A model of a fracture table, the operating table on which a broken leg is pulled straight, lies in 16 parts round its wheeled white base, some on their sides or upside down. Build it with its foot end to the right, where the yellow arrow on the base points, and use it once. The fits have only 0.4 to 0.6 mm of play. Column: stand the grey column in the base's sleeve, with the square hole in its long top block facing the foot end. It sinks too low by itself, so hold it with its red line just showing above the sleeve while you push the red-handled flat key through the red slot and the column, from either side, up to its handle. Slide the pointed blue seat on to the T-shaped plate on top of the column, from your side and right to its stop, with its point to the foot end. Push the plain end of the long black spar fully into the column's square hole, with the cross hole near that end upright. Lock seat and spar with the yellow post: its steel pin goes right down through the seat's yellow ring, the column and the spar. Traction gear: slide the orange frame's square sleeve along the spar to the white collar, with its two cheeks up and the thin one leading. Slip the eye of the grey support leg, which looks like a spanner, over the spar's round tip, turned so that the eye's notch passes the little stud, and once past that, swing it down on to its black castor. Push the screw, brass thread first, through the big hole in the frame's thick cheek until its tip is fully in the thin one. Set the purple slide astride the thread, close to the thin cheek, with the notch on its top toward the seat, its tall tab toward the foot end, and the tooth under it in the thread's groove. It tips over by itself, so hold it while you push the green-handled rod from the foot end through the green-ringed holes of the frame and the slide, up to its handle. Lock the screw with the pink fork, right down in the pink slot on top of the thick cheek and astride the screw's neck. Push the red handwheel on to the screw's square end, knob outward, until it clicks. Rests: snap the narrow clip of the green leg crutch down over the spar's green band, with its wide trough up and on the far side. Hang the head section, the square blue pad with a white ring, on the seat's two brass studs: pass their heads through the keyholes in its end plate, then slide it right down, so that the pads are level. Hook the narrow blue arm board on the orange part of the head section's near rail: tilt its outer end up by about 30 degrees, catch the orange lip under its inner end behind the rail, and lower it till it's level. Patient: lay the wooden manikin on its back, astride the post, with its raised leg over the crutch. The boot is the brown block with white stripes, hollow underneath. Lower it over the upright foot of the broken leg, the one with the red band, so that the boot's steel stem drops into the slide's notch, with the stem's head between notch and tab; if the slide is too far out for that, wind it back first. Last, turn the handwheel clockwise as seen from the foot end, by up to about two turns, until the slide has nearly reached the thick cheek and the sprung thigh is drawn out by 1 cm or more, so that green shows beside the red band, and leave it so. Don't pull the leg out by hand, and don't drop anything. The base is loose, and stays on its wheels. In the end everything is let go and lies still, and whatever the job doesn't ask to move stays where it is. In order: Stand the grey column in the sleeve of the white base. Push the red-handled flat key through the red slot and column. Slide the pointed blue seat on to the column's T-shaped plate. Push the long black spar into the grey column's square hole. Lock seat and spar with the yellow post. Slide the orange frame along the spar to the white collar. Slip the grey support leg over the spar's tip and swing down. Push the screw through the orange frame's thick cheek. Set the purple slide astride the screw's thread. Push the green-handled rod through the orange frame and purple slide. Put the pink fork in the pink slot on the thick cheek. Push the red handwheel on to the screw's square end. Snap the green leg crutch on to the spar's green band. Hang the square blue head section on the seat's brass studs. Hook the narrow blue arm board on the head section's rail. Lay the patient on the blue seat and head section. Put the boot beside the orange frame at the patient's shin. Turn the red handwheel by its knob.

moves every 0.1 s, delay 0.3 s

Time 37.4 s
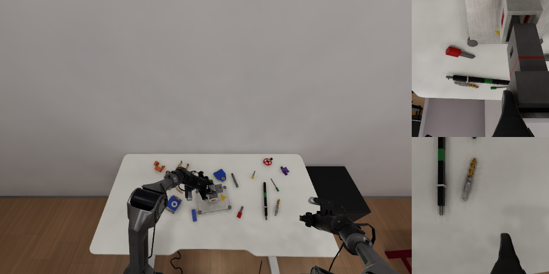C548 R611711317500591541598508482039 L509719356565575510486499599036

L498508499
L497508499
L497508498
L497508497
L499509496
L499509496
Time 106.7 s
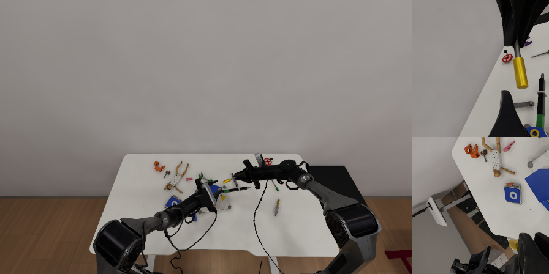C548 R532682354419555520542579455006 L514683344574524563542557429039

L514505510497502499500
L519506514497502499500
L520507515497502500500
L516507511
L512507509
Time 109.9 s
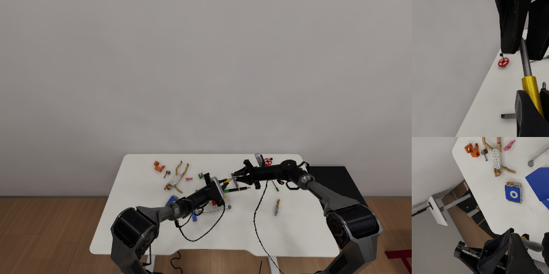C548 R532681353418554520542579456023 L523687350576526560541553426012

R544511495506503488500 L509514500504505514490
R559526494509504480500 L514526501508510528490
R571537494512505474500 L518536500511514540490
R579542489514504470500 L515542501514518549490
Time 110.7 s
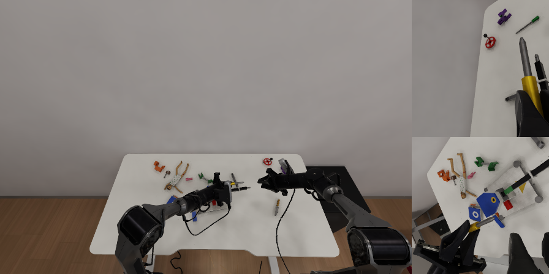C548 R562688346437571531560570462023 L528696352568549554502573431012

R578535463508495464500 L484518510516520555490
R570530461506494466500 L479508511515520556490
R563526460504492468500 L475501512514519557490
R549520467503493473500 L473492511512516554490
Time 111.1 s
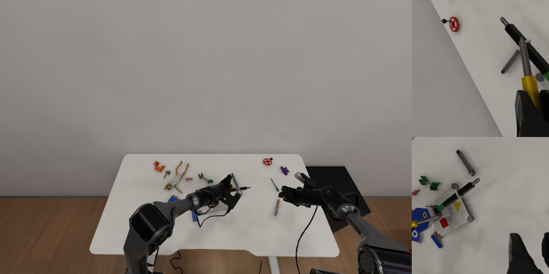C548 R587700335465585539582548470023 L528705354544573553445568452012

R539515473502494478500 L473486510511513550490
R528510482501495484500 L477489506508509540490
R522507487501496487500 L481493504505507532490
R516504492500497491500 L487504502503504520490
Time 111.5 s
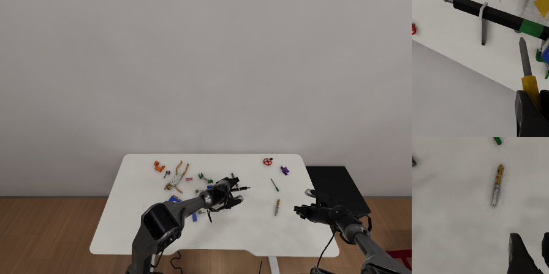C548 R604708322489591541595522478023 L522704358511580560408531476012

R513503495500498493500 L491511501501502511490
R510501498501499495500 L494512501501500506490
R508501499501500496500 L495511500501500504490
R507500501501500496500 L496509500500500503490
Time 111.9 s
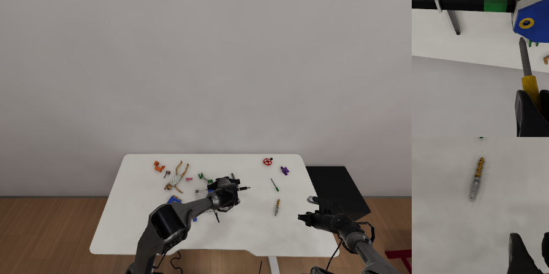C548 R609711317496591540598512482023 L518702359493576564401504485012

R507500501501500497500 L497506500500500503490
R506500501 L498505500500500503490
R506500501 L498504500
R504500501 L498503500
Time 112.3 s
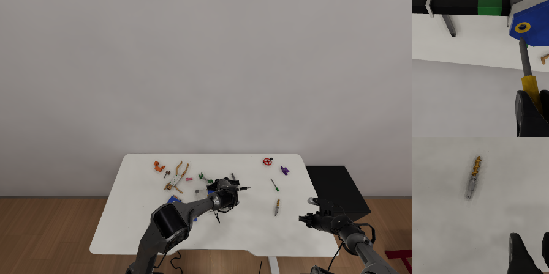C548 R609711316498591540598510483023 L517705359491576565401502484012

R503500501 L498502500
hold
hold
hold
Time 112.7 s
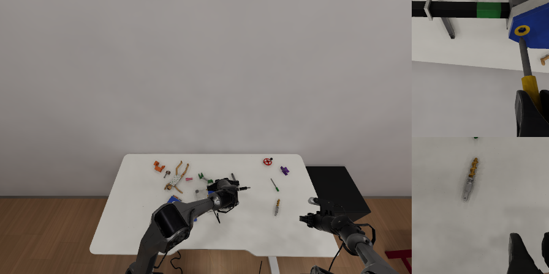C548 R611711317500591541598508483023 L517705359491576564401501484012

hold
hold
hold
hold
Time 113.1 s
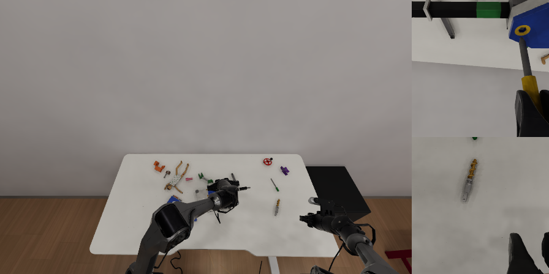C548 R611711317500591542598508482023 L517706360490576565401500485012

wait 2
L500501498500501501490
L501502497500502502490
L501503498
L501503499
L500503500
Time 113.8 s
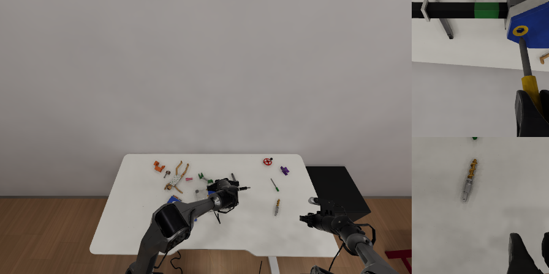C548 R611711317500591542598508483023 L517706359490575565401499485012

L500503500
L501503500
L501503500
L501504500
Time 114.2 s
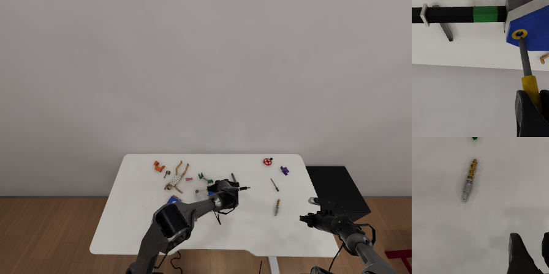C548 R611711317500591542598508483023 L517707359489575565401498486012

L501504500
L501505501
L502506501
L502506500
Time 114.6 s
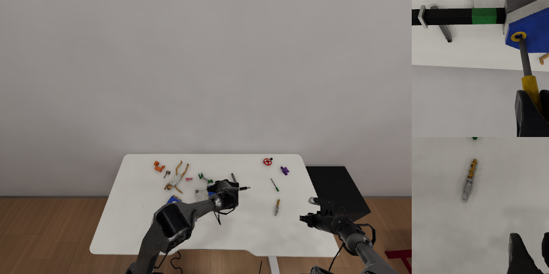C548 R611711317500591542598508483023 L516707359489575565401498486012

L501505500
L501504500
L501503500
L501502501
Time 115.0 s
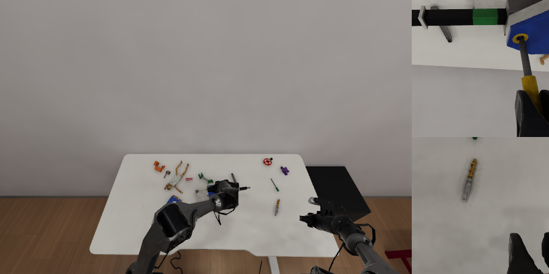C548 R611711317500591541598508482023 L517708359489575565401498485012

hold
hold
hold
hold
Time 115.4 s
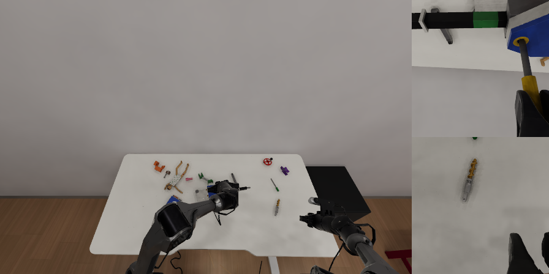C548 R611711317500591541598508482023 L517709359489575565401498486012

hold
L499505501499500499507
L499510501
L499514500
L499516500
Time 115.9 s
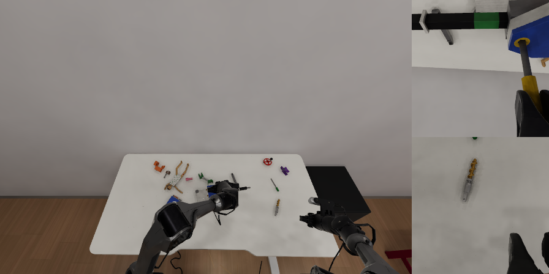C548 R611711317500591541598508482023 L517709359490575565401498486012

L499515500
L499515501
L499515500
L499515500
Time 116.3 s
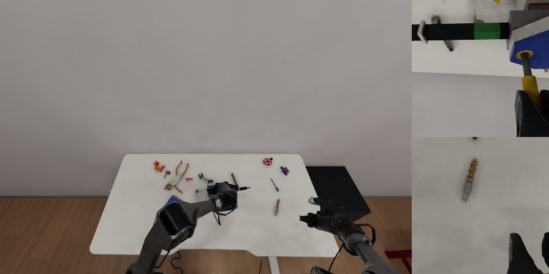C548 R611711317500591541598508482023 L517713359490576564401499487013

L499511500
L499508500
L499505500
L499502500
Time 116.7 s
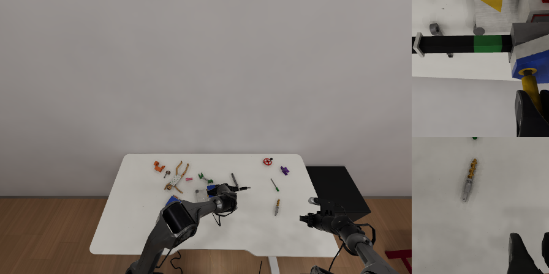C548 R611711317500591541598508482023 L517718359491576564401499487013

L499502499
L499502499
L499502499
L499502499
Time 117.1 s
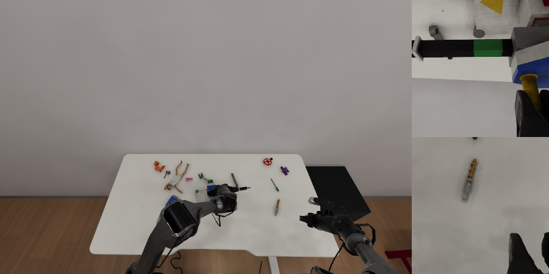C548 R611711317500591541598508482023 L517719359490576565401499487013

L499502499
L499502499
L499502499
hold
hold
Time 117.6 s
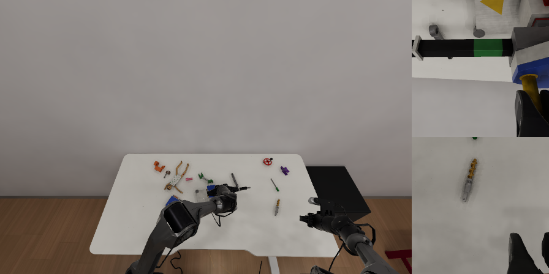C548 R611711317500591541598508482023 L517719359490576565401499486013

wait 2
L499501500500499501490
L500500500
L500500500500500501517
L500500500500500501517
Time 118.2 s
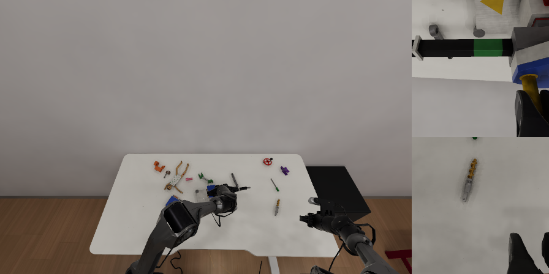C548 R611711317500591541598508483023 L517719359490576565401499486013

L500500500500500501513
L501496501
L501494501
L501494501
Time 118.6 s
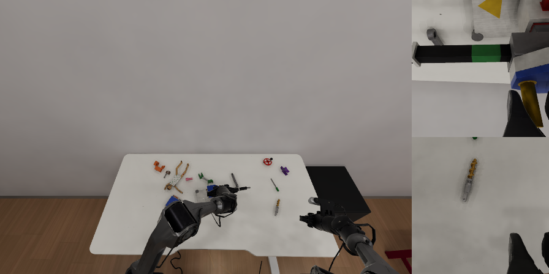C548 R611711317500591541598508482023 L516720359490576564401498487027

L501495501
L501495501
L502496501
L502496500
L502497500
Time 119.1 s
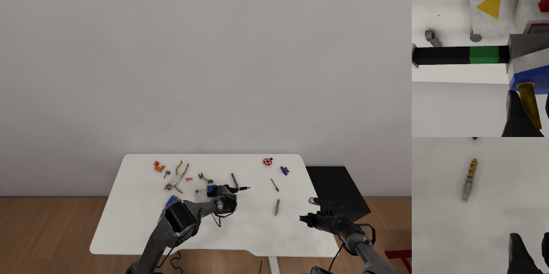C548 R611711317500591541598508483023 L516721359489576564401497486028

L501498500
hold
hold
hold
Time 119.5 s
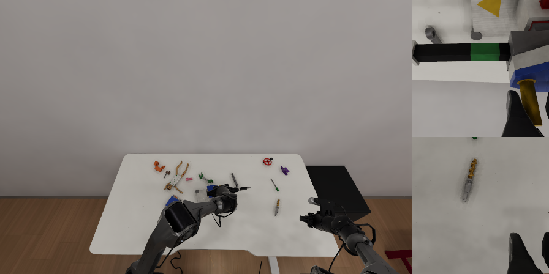C548 R611711317500591541598508483023 L516720359489576564401498486028

hold
L501492493
L501485486
L500481482499499500500
L497482480499498500500
L489484487498490494500
L483485493497484489500
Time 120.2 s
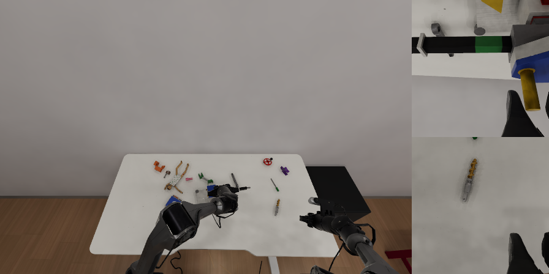C548 R611711317500591541598508483023 L518716357490575565401499486028

L474484501496472479500
L466483507496463472500
L461484510495456468500
L461485511495453466500
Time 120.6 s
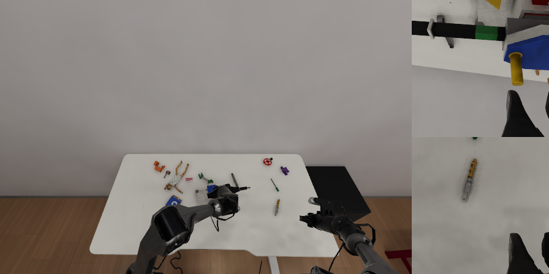C548 R611711317500591541598508483023 L516708353491577563403507477028

L465496510494452467505
L469504511493451468505
L474515513491450469500
L476522515490449470500
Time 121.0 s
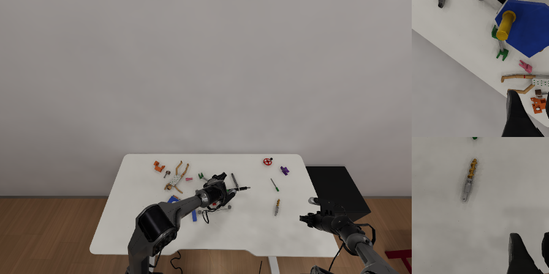C548 R611711317500591541598508483023 L505702357490583555431534436029

L478528515490448471500
L478532515489448473500
L480531517490448474500
L482529519491447474500
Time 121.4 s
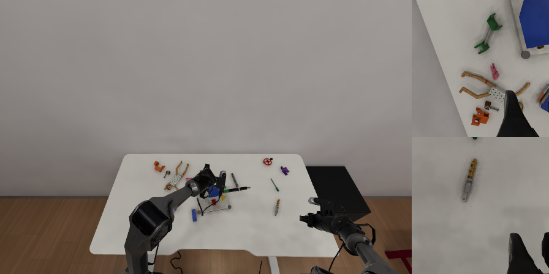C548 R611711317500591541598508483023 L496705361491591541488540409032

L481527520491447474505
L481526521491446474505
L480524522492446475500
L479523524492446475500
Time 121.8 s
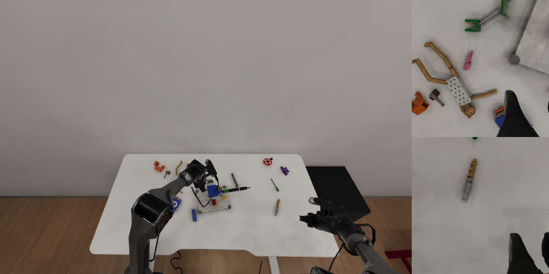C548 R611711317500591541598508483023 L488713365497596526549525416033

L478522525492446476500
L477521526492445476500
L475519527491445476500
L473518529491445476500
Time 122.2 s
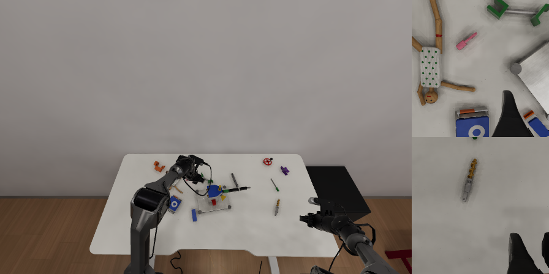C548 R611711317500591541598508483023 L482720371509598518591499458036

L470516530491445476505
L467516530491445476505
L464514530491446476500
L462514531491446476500
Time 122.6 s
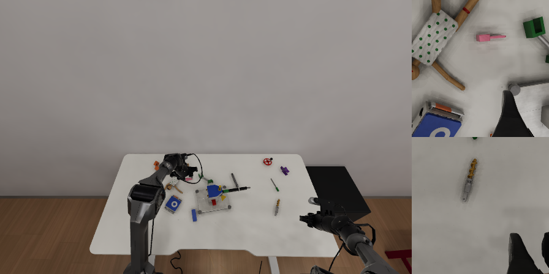C548 R611711317500591541598508483023 L474725378523596516595474517037

L458513531491446475500
L455512531491446474500
L450511530491446473500
L447510529491446473500
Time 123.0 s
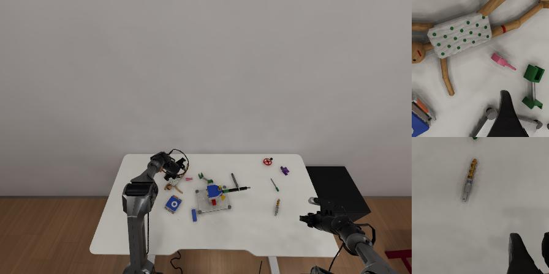C548 R611711317500591541598508483023 L464729387535591523561459568040

L443509528491447472506
L440509526492448471506
L435509523492448470500
L431508521493448469500
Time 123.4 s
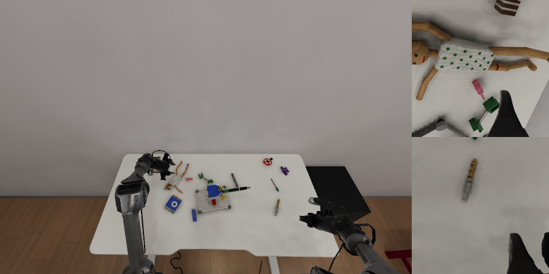C548 R611711317500591541598508483023 L449731396543583536501459591042

L432508517493452470500
L434507514494455472500
L449510513496466478500
L463514513497474483500
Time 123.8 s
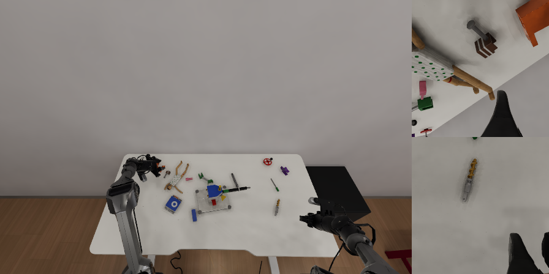C548 R611711317500591541598508483023 L431732403543573553442477578046

L480516512498484490500
L492517511498491495500
L496515508499495498500
L498513507499496499500
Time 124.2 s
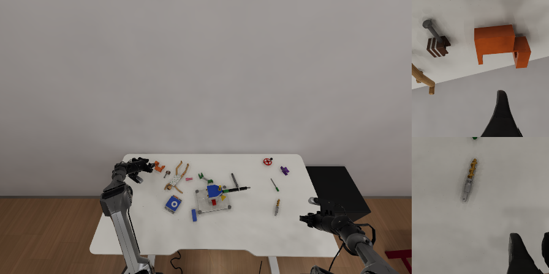C548 R611711317500591541598508483023 L416734408537566565415496553046

L498511504499497499500
L497509502499497499500
L497508500499497500500
L497507500498497500500
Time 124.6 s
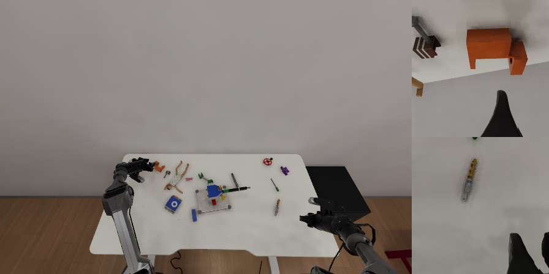C548 R611711317500591541598508483023 L415737411536566566413498549046

L497507500498497500500
L497507499499497499500
L497507499
L498506499
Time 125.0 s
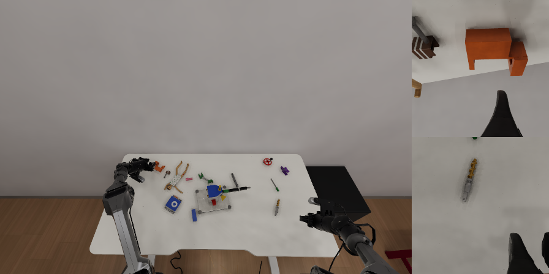C548 R611711317500591541598508483023 L415737411536566566413498549046

L498504498
L499502498
hold
hold
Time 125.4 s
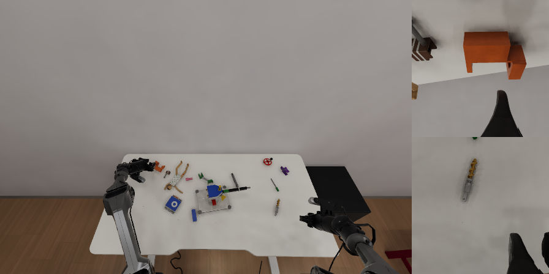C548 R611711317500591541598508483023 L415738411535566567412499547046

hold
hold
L504506507
L508513514
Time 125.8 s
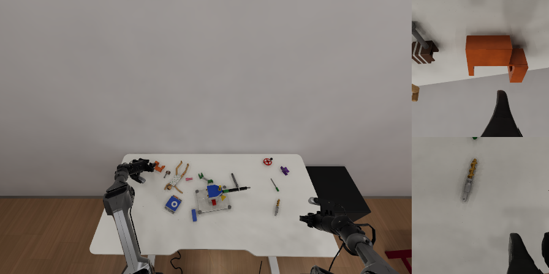C548 R611711317500591541598508483023 L415739411535566566412499547046

L510517518
L513518519499501500500
L511514515499501501493
L508509511499501501493
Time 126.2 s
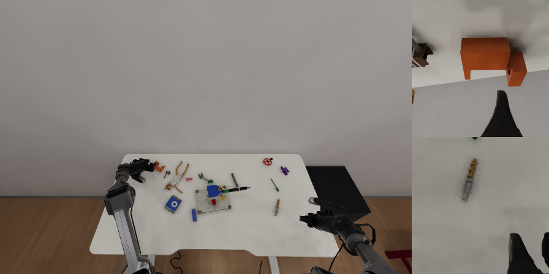C548 R611711317500591541598508483023 L415741413535566567411499546046

L505505506499501500493
L503502504
L503501502499501500490
L504500501500502500492
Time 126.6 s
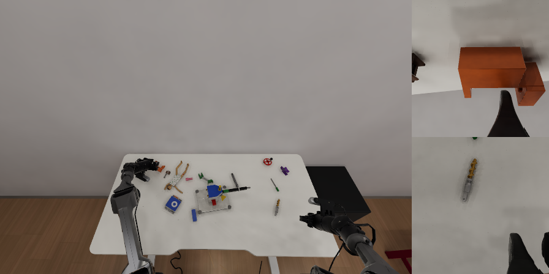C548 R611711317500591541598508483023 L418746418535566567412499547039

L504500501500502500490
L505500501500502500494
L505500500499502500492
L504499500499502500494
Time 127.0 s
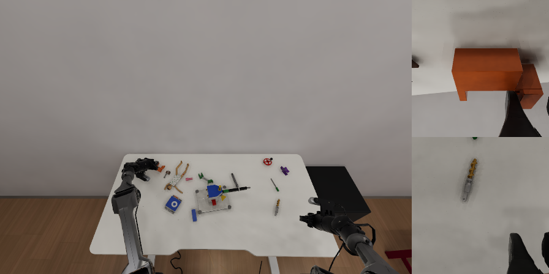C548 R611711317500591541598508483023 L418747418534566567411499546029

L503500500499501500478
L502500500500500500481
L501501500500500500488
L501501500500500500488
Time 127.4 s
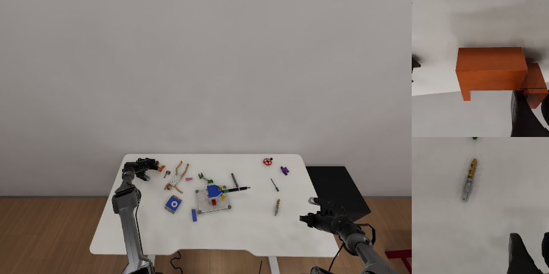C548 R611711317500591541598508483023 L419746419535566566412499547017

L500501500500500500488
hold
R501500504501495495500 L500489500
R501499508503490489500 L500477500
R498495520509479480500 L509464500501503501490
R494491529514471473500 L517452501502506502490
R481482539521464470505 L541451500505514504490
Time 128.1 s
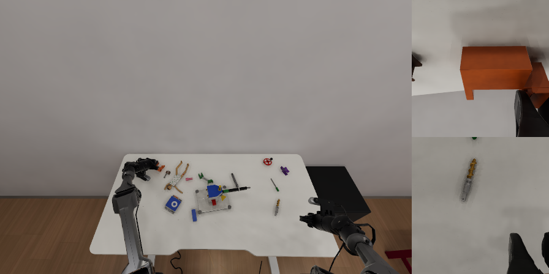C548 R611711317501591542599506485023 L419746418535567566412500547014

R469475543525460470505 L561456498507520505490
R451468541529457474506 L575462492508525506490
R438463537531455478500 L581464489509526505490
R425460526532456484505 L580463485510526505490
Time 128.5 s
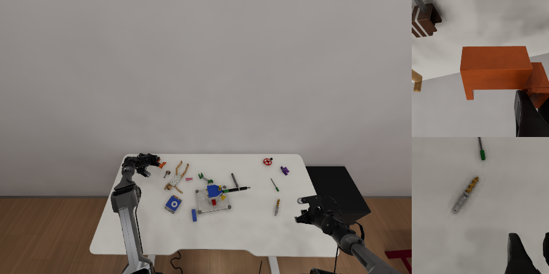C548 R608708326509582557596478516026 L426734418539566564416496555014

R417459516531456489500 L577462483512526504490
R415460500530458495505 L574461478513526504490
R414460489528459497500 L573462475513525503490
R420463478525462501500 L571462470513525503490
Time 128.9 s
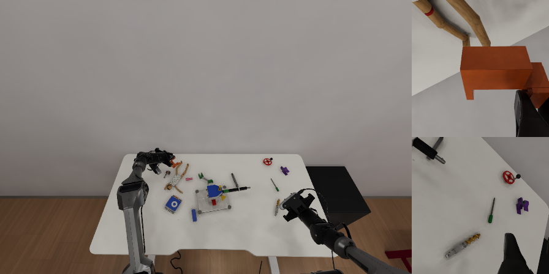C548 R589698337492559581570446546032 L453725414553564555437487576014

R427466472522466503500 L571462467514525502490
R443476479516474503500 L569462462514525502490
R456483488511482503500 L567462459515525501490
R471491499507490502500 L564462455516525500490
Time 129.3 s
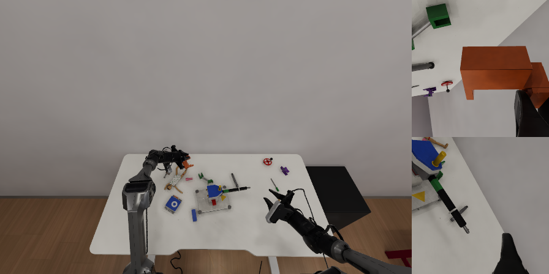C548 R562687334457535583545429554036 L477715405565560546462474589014

R480493507505495502500 L562463452516525499490
R486493509503498502500 L558463448516525499490
R490493509502499503500 L556463445517524498490
R494493506502500503500 L553464441517524497490
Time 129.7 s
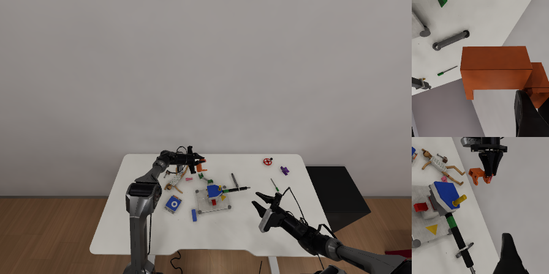C548 R549684330440527576534423554036 L499706391576556533489461591014

R496493504502500502500 L550465438517524497490
R497492503502500502500 L546465435518524496490
R497492503502500502500 L542466433518524495490
R497492503502500502500 L535468437517521494490
